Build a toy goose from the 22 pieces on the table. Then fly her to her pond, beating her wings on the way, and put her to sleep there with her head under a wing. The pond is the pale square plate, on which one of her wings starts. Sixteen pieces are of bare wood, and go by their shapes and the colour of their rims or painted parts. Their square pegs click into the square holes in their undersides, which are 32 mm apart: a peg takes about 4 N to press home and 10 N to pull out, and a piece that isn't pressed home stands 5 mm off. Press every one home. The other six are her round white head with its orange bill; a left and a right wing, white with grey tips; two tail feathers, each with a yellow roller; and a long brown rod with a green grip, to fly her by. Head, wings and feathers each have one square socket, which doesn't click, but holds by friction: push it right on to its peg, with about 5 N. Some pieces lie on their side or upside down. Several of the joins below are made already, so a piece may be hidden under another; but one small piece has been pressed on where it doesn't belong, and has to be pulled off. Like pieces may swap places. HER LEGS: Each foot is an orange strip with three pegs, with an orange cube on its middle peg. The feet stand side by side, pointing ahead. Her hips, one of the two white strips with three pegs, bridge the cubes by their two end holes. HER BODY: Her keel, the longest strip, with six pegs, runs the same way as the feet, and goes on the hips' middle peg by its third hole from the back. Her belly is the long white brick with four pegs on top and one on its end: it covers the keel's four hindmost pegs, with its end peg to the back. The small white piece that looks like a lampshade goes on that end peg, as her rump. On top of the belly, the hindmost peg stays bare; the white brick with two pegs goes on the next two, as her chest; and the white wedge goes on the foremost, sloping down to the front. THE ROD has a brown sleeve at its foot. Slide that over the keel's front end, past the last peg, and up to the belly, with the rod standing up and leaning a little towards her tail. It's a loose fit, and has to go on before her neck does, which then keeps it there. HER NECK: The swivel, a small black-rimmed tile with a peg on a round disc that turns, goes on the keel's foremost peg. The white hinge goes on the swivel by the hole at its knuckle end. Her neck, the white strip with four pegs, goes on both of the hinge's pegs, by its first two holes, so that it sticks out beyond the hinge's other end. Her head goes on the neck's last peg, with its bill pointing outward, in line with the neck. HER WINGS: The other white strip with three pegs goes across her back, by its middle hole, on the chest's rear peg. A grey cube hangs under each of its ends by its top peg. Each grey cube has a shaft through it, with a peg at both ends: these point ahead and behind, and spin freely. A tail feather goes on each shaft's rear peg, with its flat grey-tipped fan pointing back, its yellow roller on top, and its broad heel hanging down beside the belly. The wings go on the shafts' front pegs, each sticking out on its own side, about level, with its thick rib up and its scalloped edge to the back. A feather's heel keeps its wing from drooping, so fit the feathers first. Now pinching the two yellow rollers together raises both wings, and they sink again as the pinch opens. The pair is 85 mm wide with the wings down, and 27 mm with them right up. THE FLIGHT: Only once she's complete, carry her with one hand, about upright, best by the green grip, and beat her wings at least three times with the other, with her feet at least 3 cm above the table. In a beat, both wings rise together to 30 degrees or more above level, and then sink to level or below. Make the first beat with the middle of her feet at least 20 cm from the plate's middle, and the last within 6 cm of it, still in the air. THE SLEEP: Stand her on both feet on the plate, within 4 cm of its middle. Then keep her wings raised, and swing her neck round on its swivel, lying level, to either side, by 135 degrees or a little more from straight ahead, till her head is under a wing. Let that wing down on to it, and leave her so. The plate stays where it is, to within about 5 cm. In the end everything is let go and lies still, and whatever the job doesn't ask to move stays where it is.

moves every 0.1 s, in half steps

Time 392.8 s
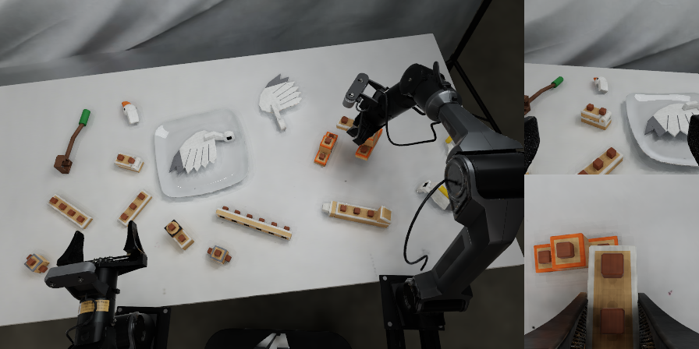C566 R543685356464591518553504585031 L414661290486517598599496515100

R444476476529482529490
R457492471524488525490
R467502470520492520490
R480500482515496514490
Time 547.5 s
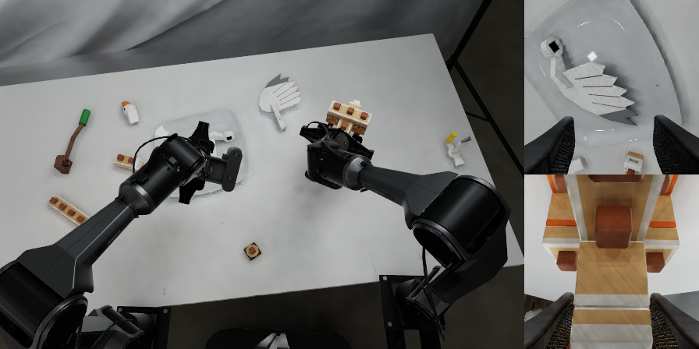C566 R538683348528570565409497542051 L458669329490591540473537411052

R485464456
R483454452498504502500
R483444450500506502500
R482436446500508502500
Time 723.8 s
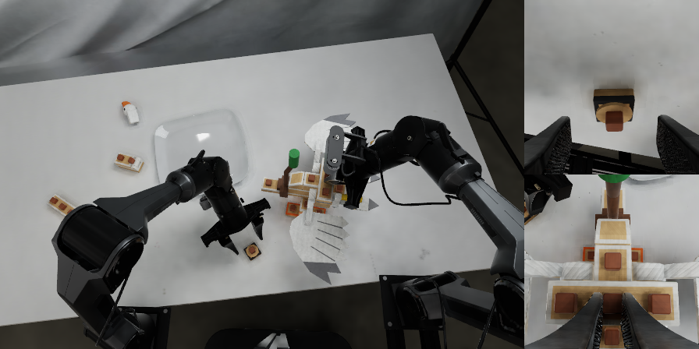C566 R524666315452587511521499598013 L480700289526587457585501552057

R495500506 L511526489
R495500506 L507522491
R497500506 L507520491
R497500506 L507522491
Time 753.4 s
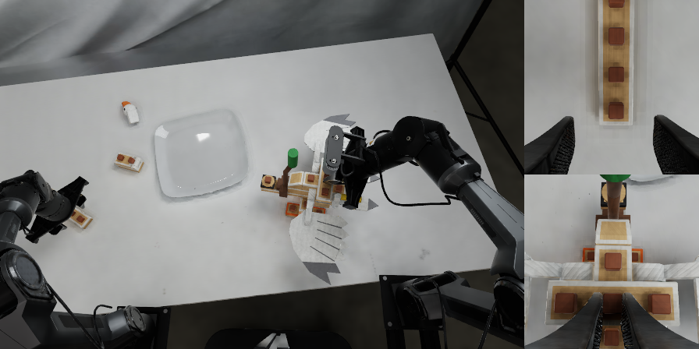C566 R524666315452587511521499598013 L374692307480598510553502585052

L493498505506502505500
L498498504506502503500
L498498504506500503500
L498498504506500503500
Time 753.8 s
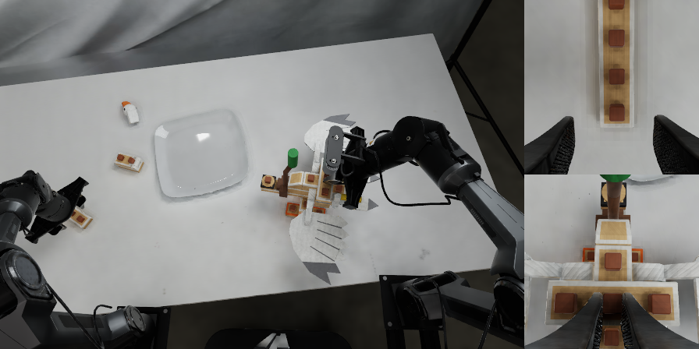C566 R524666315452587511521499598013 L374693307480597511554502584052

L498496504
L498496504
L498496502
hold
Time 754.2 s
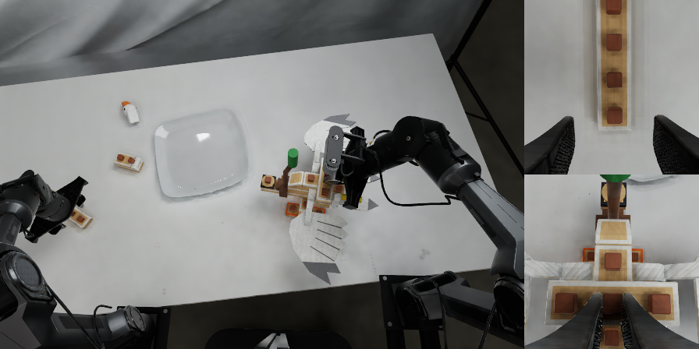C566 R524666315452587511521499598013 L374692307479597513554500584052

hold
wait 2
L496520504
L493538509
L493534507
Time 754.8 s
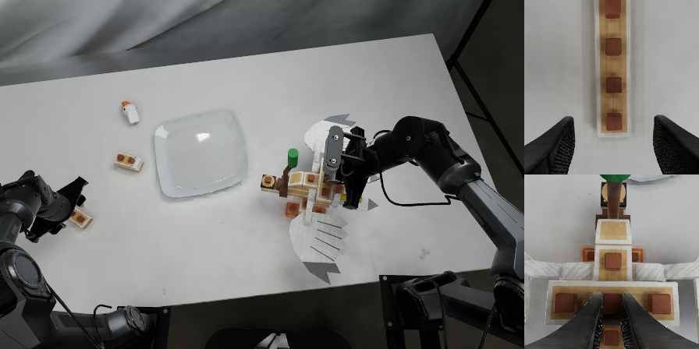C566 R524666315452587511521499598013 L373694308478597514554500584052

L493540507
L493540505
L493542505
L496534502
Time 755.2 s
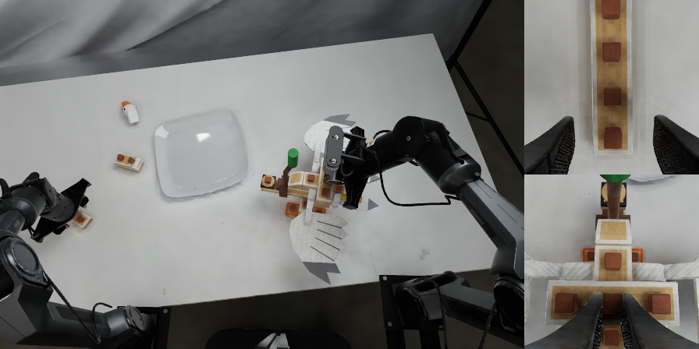C566 R524666315452587511521499598013 L372699309478597514554500584052

L498528502
L498526500
L498528500
L498528500
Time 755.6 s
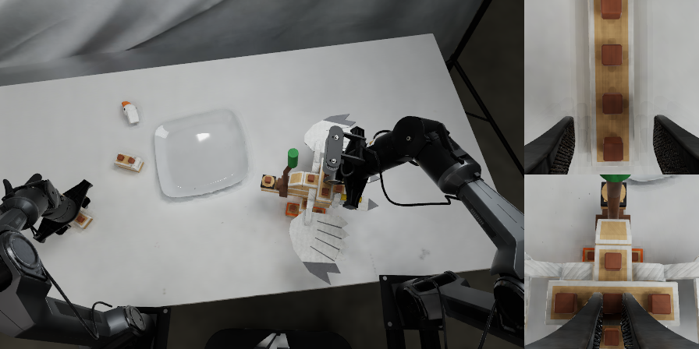C566 R524666315452587511521499598013 L371702310478597514554500584052

L498528500
L498528500
L500522500
L500516498
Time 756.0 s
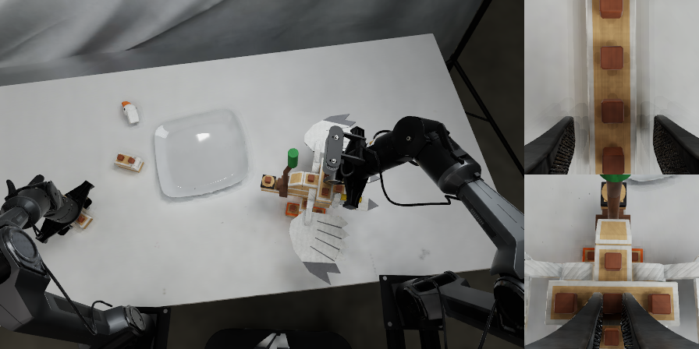C566 R524666315452587511521499598013 L371705310478597514554500584052

L502512498
L502512496
L502512496
L502512496498498498460
L502510498498498498460
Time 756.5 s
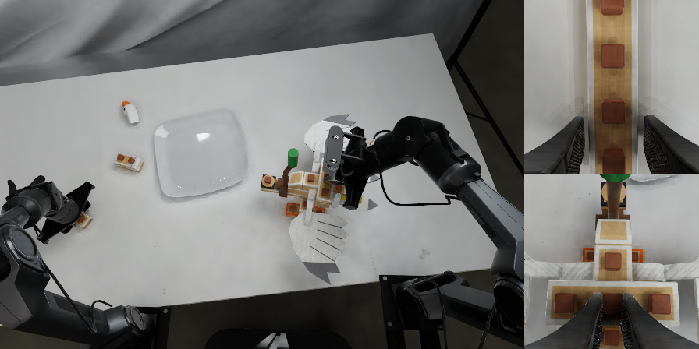C566 R524666315452587511521499598013 L371706310478597514554500584035

L502506498500498500462
L500504498500500500470
L500504498500500500470
L502504498500500500470
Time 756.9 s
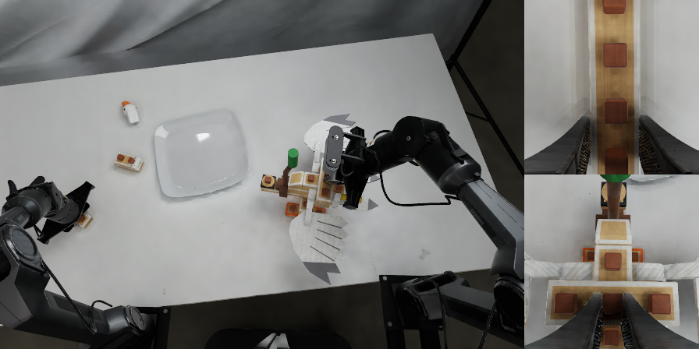C566 R524666315452587511521499598013 L371706310478597514553500585031

L502502500
hold
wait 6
L502482502
L502462504
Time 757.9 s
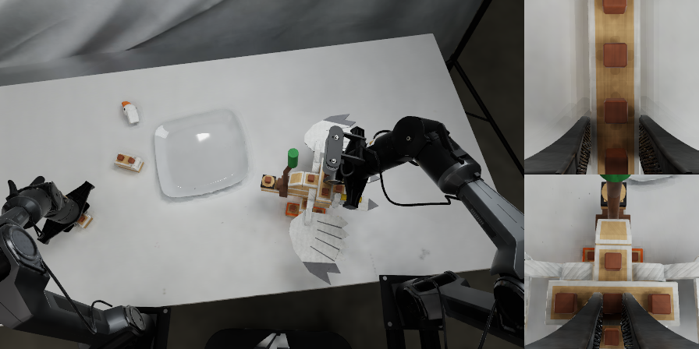C566 R524666315452587511521499598013 L371705310478597514553500585031

L514446520500498500490
L524430539502494498490
L540432561502490498490
L551442570502486498490
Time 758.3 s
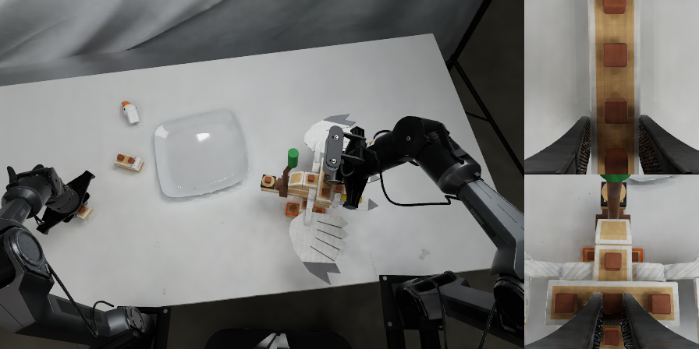C566 R524666315452587511521499598013 L375698315478597512551501586031

L548454559502486498490
L553462554500486498490
L557466552498486498490
L553466548500486498490
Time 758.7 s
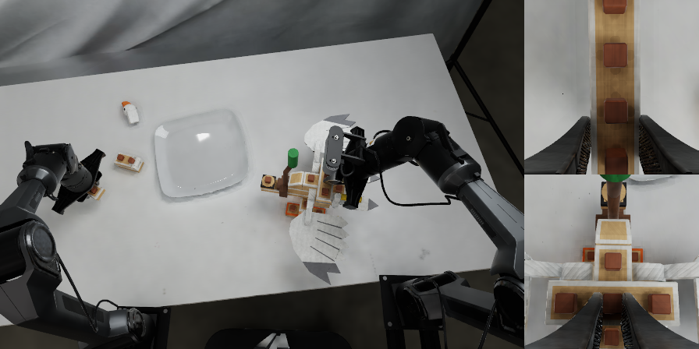C566 R524666315452587511521499598013 L383693325479597511544499590031

L557464546500486500490
L562462545500486500490
L558464540500488502490
L557466534500488502490
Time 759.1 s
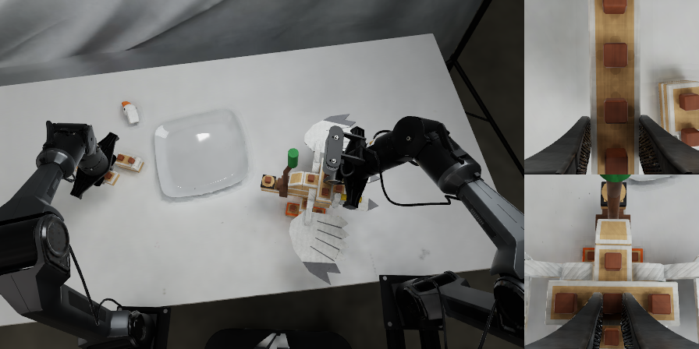C566 R524666315452587511521499598013 L393689332478597510538499592031

L551468528500488502490
L548470523500490502490
L540474518500490502490
L529478513500494502490
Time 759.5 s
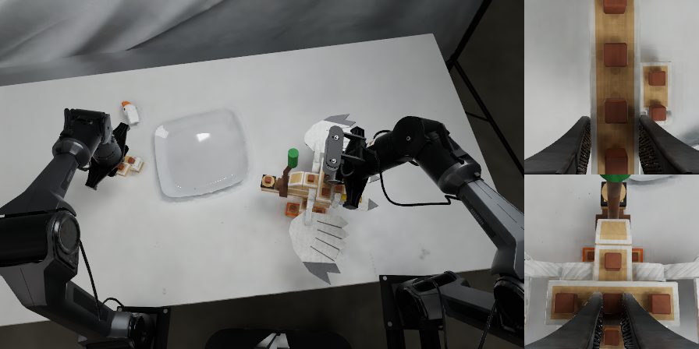C566 R524666315452587511521499598013 L400687335477597509533499594031

L517490508
L512498505
L508504505
L508506505
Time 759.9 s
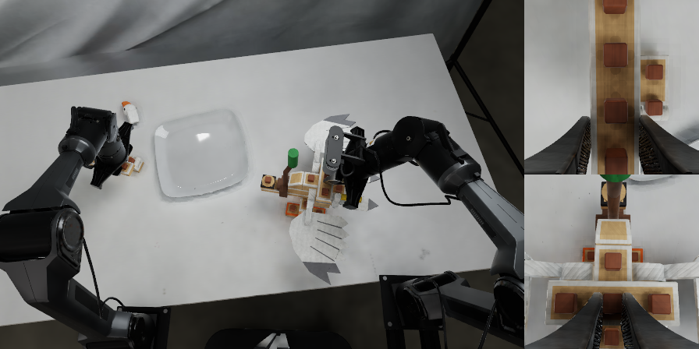C566 R524666315452587511521499598013 L402688336477597507531500595031

L508508503
L508510503
L508508503
L506502503
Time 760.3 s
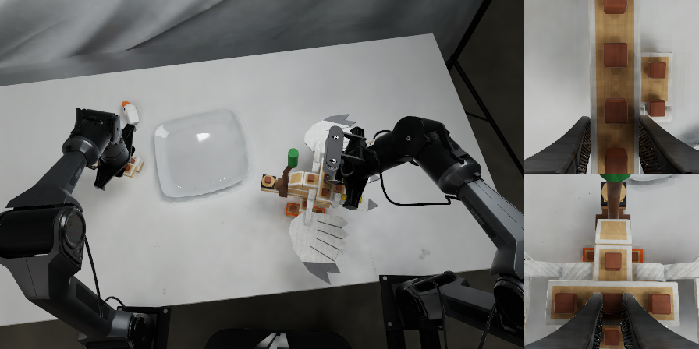C566 R524666315452587511521499598013 L402690336476597507531501595031

L504496502
L504494502
L504494502
L504494502
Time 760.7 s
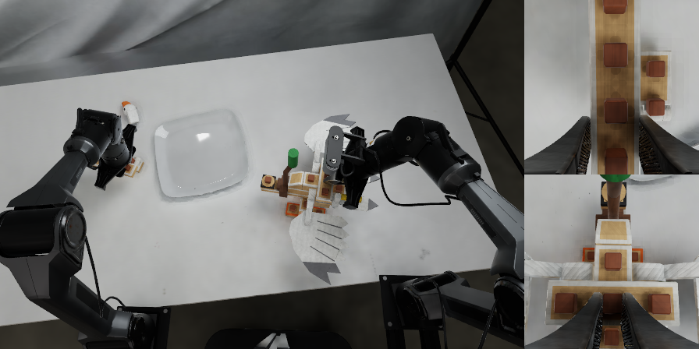C566 R524666315452587511521499598013 L402690336476597507532501595031

L502494502
L500494502
L500496500
L500496502
L500496502
L500496502
L500496502
L500496502
L500496502
L500496502
hold
L495502512
L490506521
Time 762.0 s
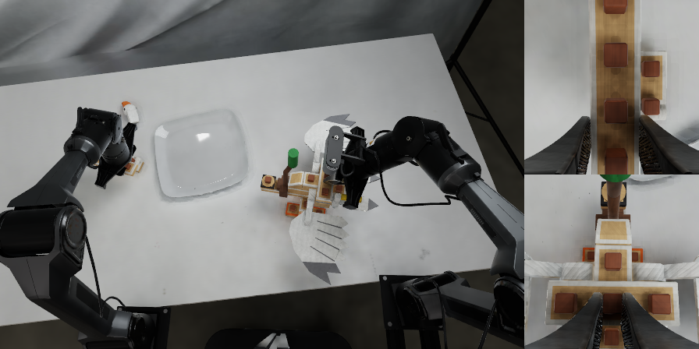C566 R524666315452587511521499598013 L403689337476597509532499595031

L485512531500498500490
L483520530
L486522521
L486520517496498502490
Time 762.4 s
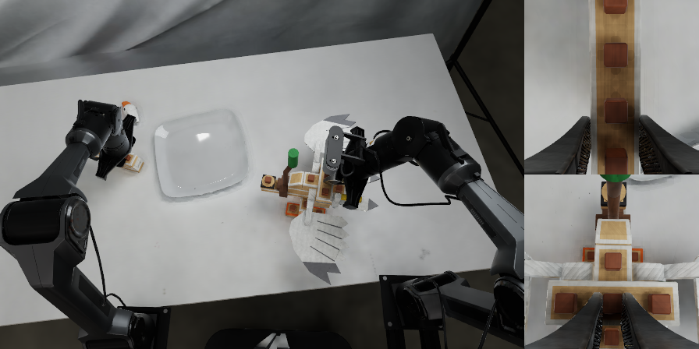C566 R524666315452587511521499598013 L401690343476596511532497595031

L489518513
L489518511
L489518507
L487518507496498500490
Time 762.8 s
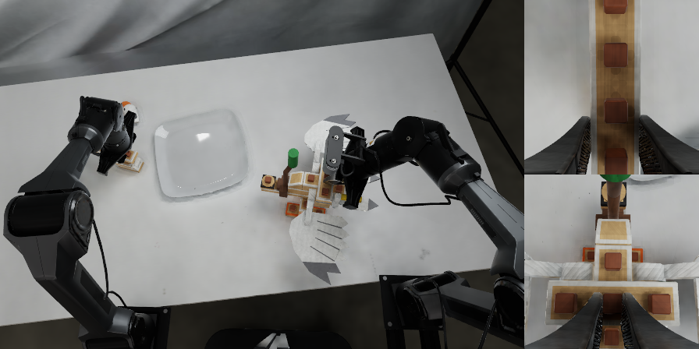C566 R524666315452587511521499598013 L401692346475596511531497595031

L488518501
L490520497
L494522495
L494522495
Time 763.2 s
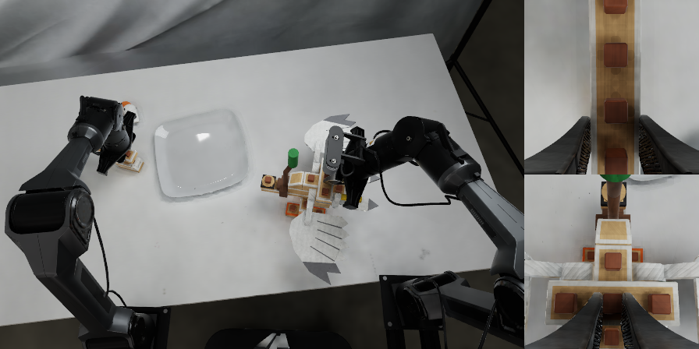C566 R524666315452587511521499598013 L400693347475596511531497595031

L495522493
L494520495
L494518495
L494518495
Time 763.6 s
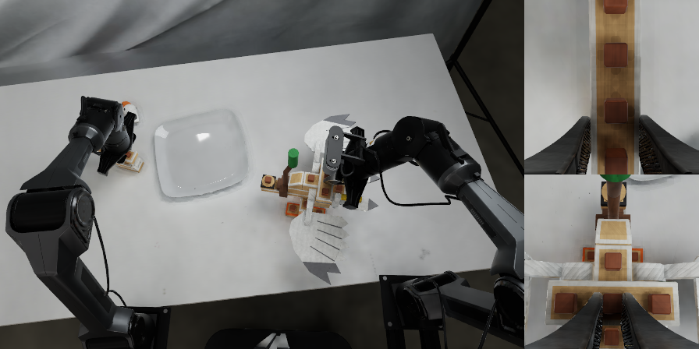C566 R524666315452587511521499598013 L400693347475596510531498595031

L494516495
L494516495
L496514496
L498510496
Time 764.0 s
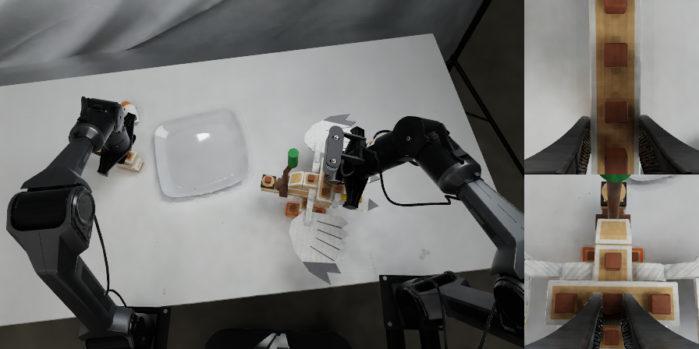C566 R524666315452587511521499598013 L399695347475596509531498595031

L500506496
L500504496
L500502496
R500496502 L500502496
L500502496
R500496502 L500502496
R500496502
R500496504 L500502496
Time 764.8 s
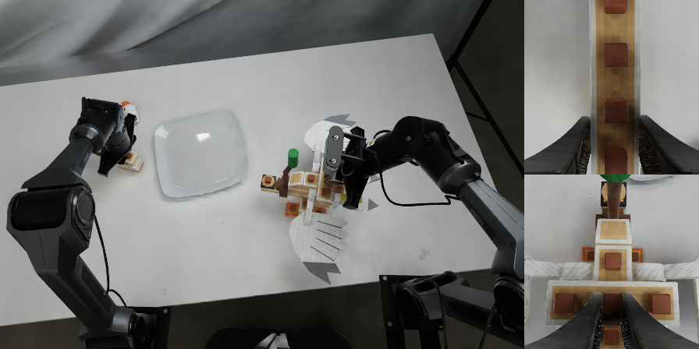C566 R524666315452587511521499598013 L399695346475596509531499595031

R500496504
R500496504
R500496504
R500496504 L500500498
R500496504 L500498498
R500496504
R500496504 L500494504
R500496504 L501498506
R500496504 L503504506
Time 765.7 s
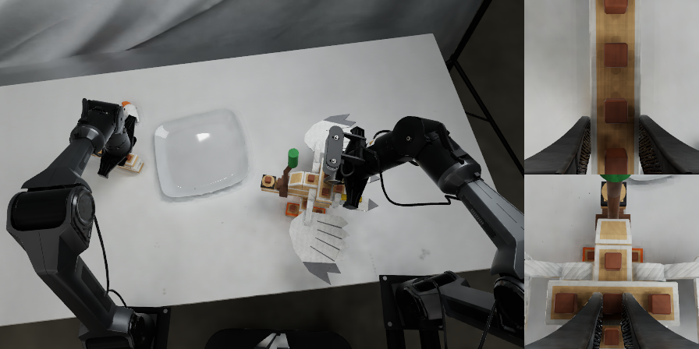C566 R524666315452587511521499598013 L399696346475597508531500595031

R500496504 L503504506
R500496504 L503504506
R500496504 L501504508
R500496504 L501506508
R500496504 L501506508
R500496504 L501506508
R500496504 L501506508
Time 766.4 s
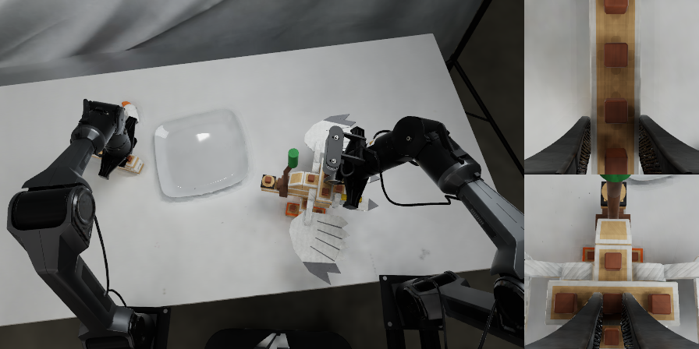C566 R524666315452587511521499598013 L399696345475597508530500595031

R500496504 L501504508
R500496504 L501504506
R500496504 L500504504
R500496504 L502504504
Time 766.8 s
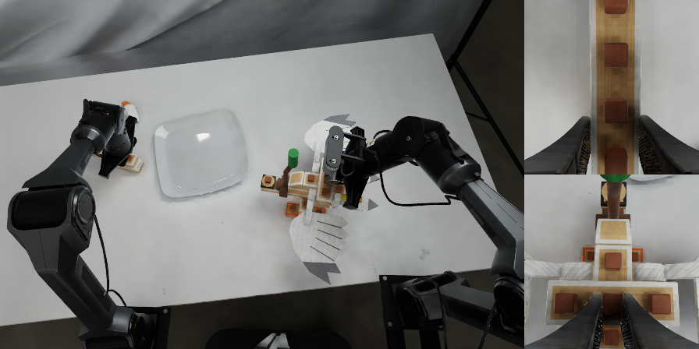C566 R524666315452587511521499598013 L399696346475596509530499595031

R500496504 L502504502
R500496504 L502504502
R500496504
R500496504 L500506502
R500496504 L500508502
R500496504 L503522494496498498490
R500496504 L505534487492498497490
R500496504 L505534487492498497490
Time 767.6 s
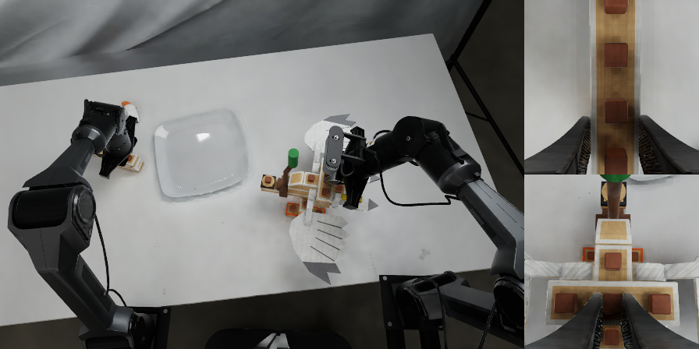C566 R524666315453587511521499598013 L399697346475596509530499595031

R500496504 L506540481490498497490
R500496504 L509542475486498497490
R500496504 L509546471485496494490
R500496504 L509550469485496494490
R500496504 L510552467483496494490
R500496504 L510556463480496496490
R500496504 L510560461481496494490
R500496504 L510562459479496494490
R500496504 L510560463481496494490
R500496504 L512560463481496494490
R498496504 L510560463481496494490
R500496504 L510560463481496494490
R500496504 L510560463481496494490
R500496502 L512560463481496494490
R500496502 L512560463481496494490
R500496504 L510560463481496494490
R500496504 L500518480490496497490
R500496504 L490478499502496500490
R500496504 L484482484500482500490
R500496504 L475488469498468500490
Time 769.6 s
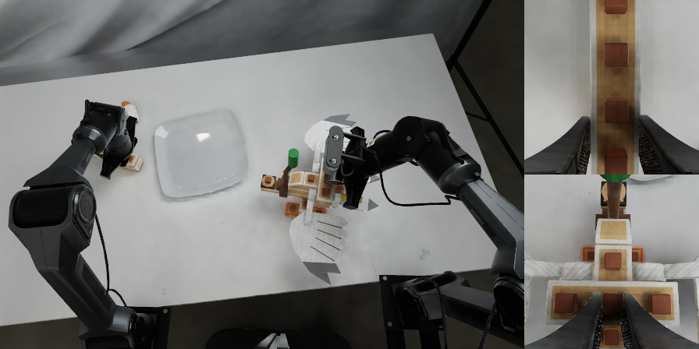C566 R524666315453587511521499598013 L399698346475596509527498596031

R500496504 L468488460498454500490
R500496504 L463488454496450500490
R500496504 L462488446494450499490
R500496504 L462486444494450499490
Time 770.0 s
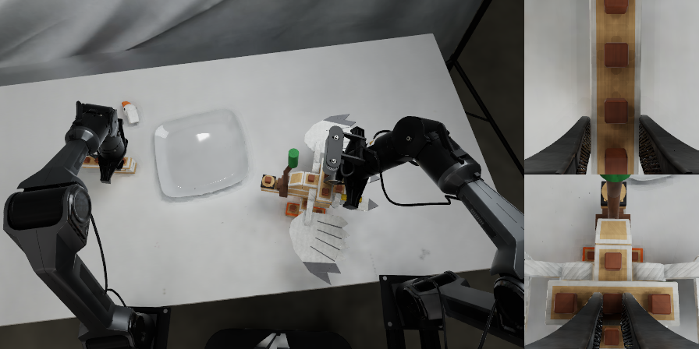C566 R524666315453587511521499598013 L395697343475597505502496600031

R500496504 L464484444494450499490
R498496504 L464484444494450499490
R500496504 L464484444494450499490
R500496504 L467482448494452499490
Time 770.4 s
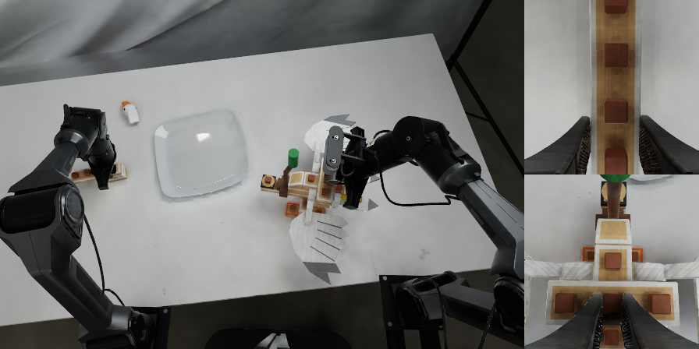C566 R524666315453587511521499598013 L389697337475597498477496597031

R500496502 L478482459494464499490
R500496502 L482482462496468500490
R498496504 L485480468498472500490
R498496504 L487480470498472500490
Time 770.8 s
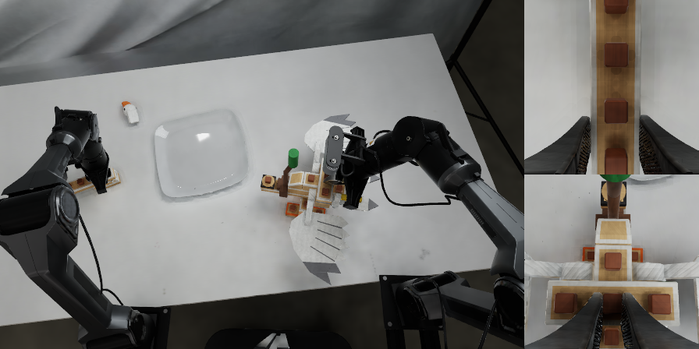C566 R524666315453587511521499598013 L386698333475597493461497592031

R500496504 L489480473498476500490
R500496502 L492484477498484498490
R500496502 L498486484498492498490
R500496504 L500490486
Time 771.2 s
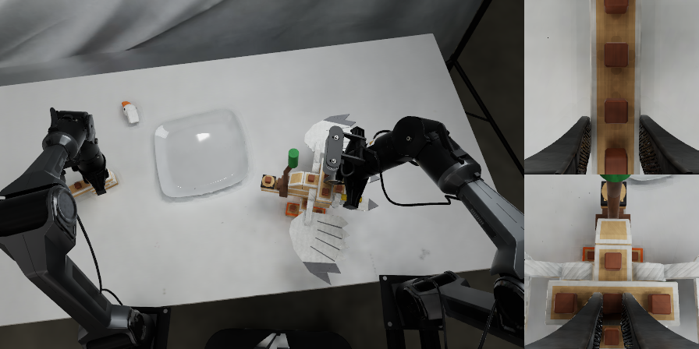C566 R524666315453587511521499598013 L385698332476597491455497589031

R498496504 L500492486
R500496504 L500496486
R500496504 L500500486
R500496502 L499500488
R498496504 L500500486
R500496504 L500498486
R500496502 L500498484496496500490
R498496502 L500498484496496500490
R498496504 L500500484496496500490
R500496504 L500500486
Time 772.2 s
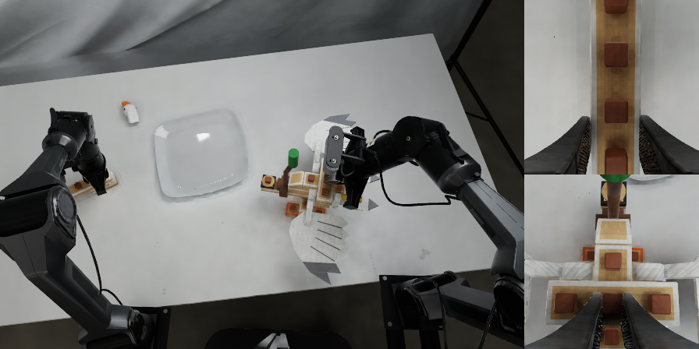C566 R524666315453587511521499598013 L385698332476597491455497589031

R500496502 L500500486
R498496502 L500498486496496500522
R498496504 L500500484496496500522
R500496502 L500498486496498500518
R500496502 L499492494
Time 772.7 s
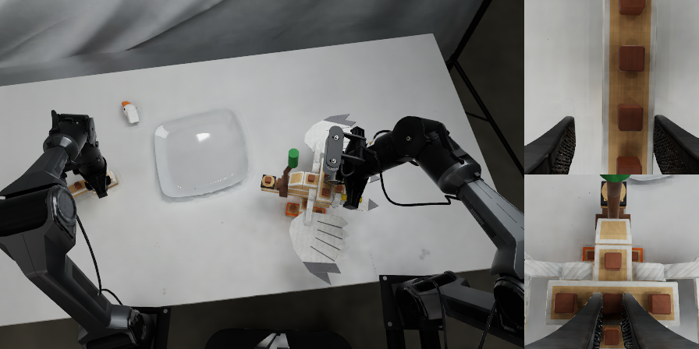C566 R524666315453587511521499598013 L385699330476597490454498589051

R498496502 L498488500
R500496504 L498488500
R500496504 L498490500
R498496502 L511458511504502500500
R498496504 L522426524508506501500
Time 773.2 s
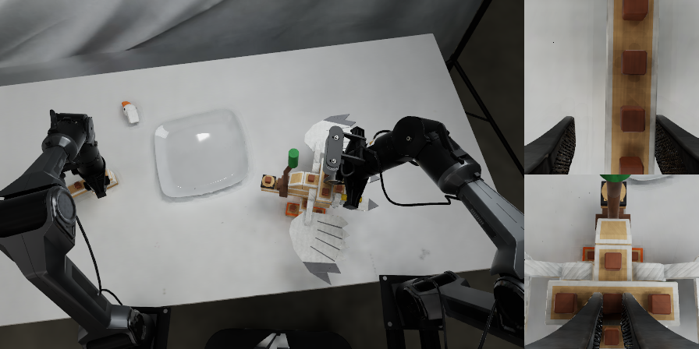C566 R524666315453587511521499598013 L385697330476596489453498588051

R500496504 L517414528510518499505
R500496502 L517420530513530495505
L509442527511540495500
R500496502 L503458526509546495500
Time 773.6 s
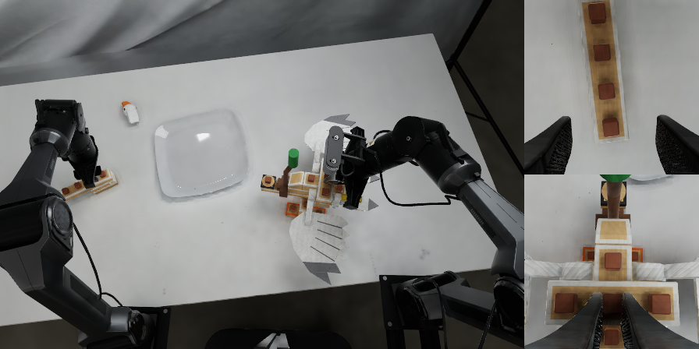C566 R524666315453587511521499598013 L386685333476597497468495595056

R500498502 L497466526508548497500
R500498502 L495468530510550497500
R500498502 L493468531512550499500
L492468533512550499500
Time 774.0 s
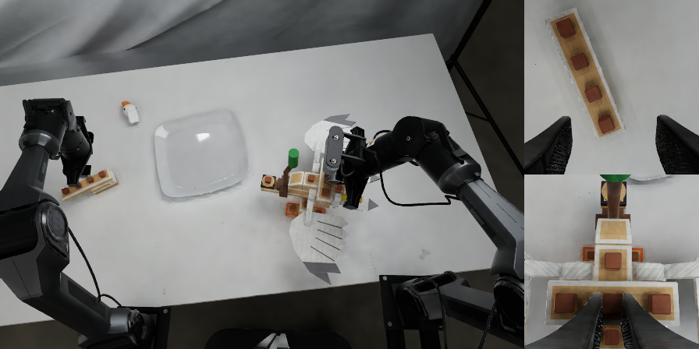C566 R524666315453587511521499598013 L384681335477597504495495600056

L493468531512550501500
L493470529510550501500
L493472527510550501500
L495476526510550503500
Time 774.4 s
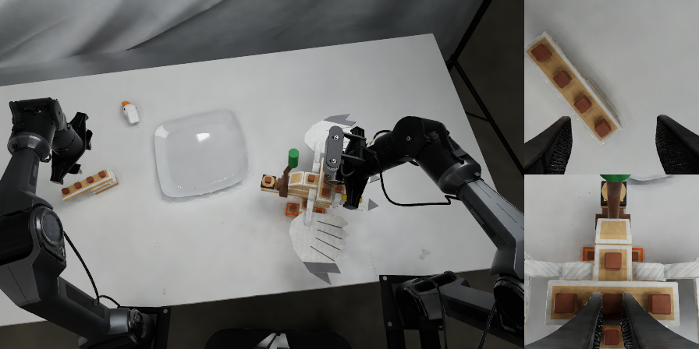C566 R524666315453587511521499598013 L382678337480597511522494597056

L495478526510550503500
L495480524510550503500
L496484520508550503500
L498486516506550503500
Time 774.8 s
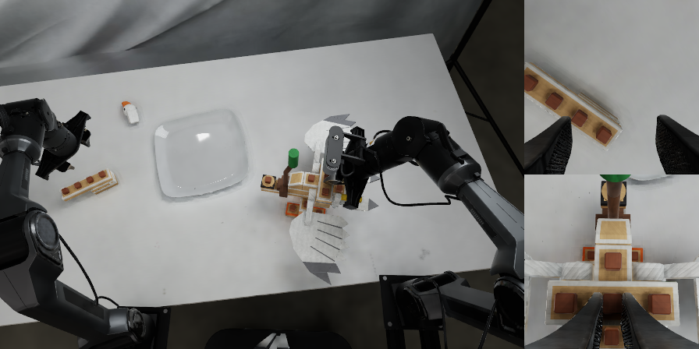C566 R524666315453587511521499598013 L381676338482597517547493588056

L500492514506550503500
L501494512506550501500
L499496512506550501500
L499496510506550503500
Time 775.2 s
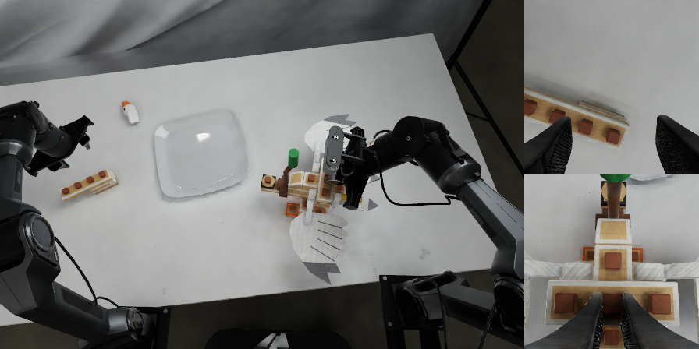C566 R524666315453587511521499598013 L380676339488597521570494571056

L499496510506550503500
L499496510508550503500
L501494510508534503500
L503494512508518501500
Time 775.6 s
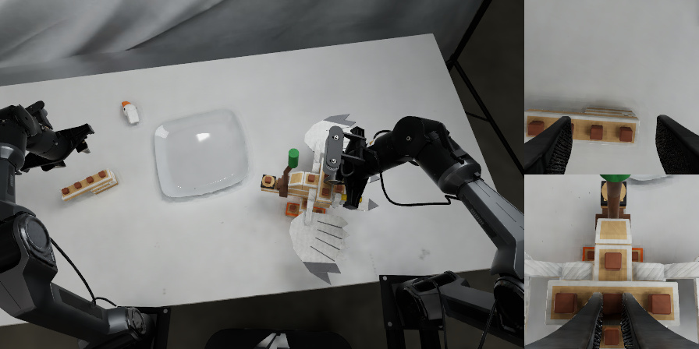C566 R524666315453587511521499598013 L379676338492597523585495553056

L503494512508504501500
L503494512508502501500
L503494512508500501500
L503494512508500499500
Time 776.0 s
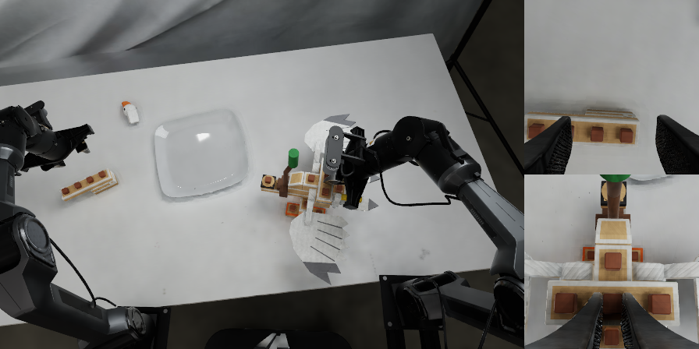C566 R524666315453587511521499598013 L379676339492597524585494552056

L501494510
L501496506
hold
hold
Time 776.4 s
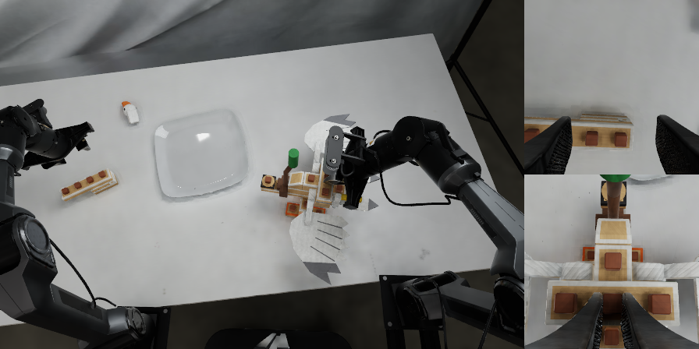C566 R524666315453587511521499598013 L379675340492596527585493552056

hold
L498502500500516502500
L496502498500532504500
L496502498499544506500
L494504497499546506500
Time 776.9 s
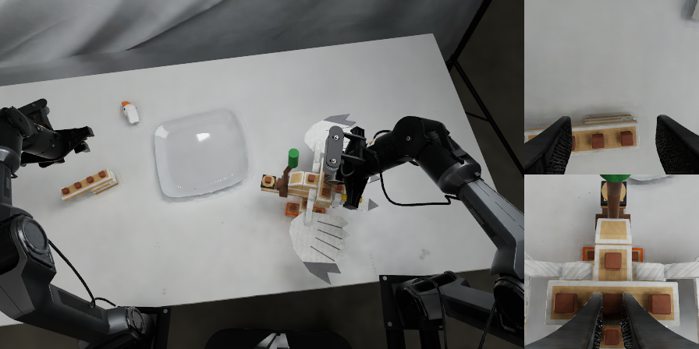C566 R524666315453587511521499598013 L378675340495596528593494536056

L496504498500548504500
L496506498500548504500
L496506496500548504500
L498508496500550504500
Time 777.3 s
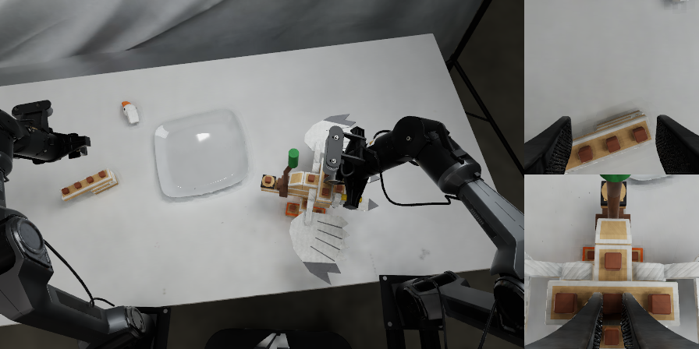C566 R524666315453587511521499598013 L377675340499595531599497511056

L499510494500550504500
L501512494498550502500
L501516492498550502500
L501516492498550502500
